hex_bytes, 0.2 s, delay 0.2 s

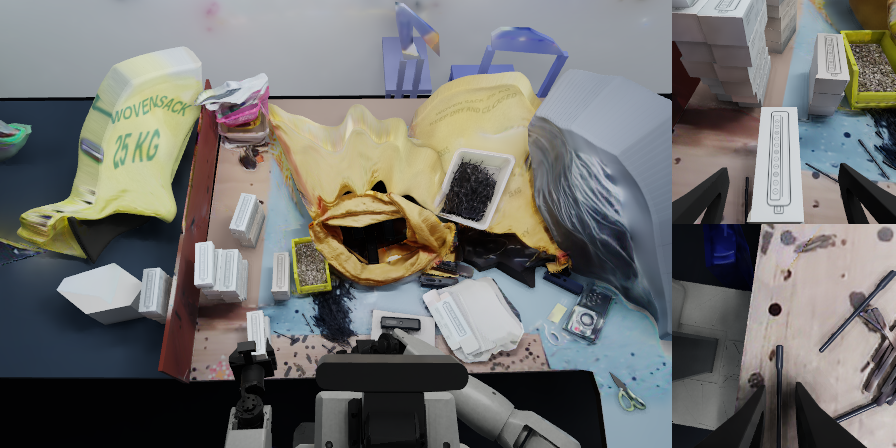R 33 1374 255, -50 86 -9, -15 1 99, 19. L -242 1219 282, -12 47 87, 99 0 14, 72. Camera 1388, -1 88 47, 100 1 0

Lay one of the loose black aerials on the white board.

8037F98027F27F9808FD8800800800800800800303
